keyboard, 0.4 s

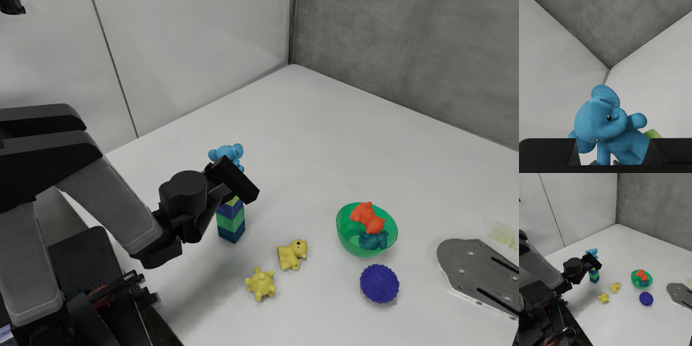R -102 478 505, 26 8 96, 66 71 -24, 17. Camera 718, 0 69 73, 100 0 0

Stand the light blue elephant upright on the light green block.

> z11
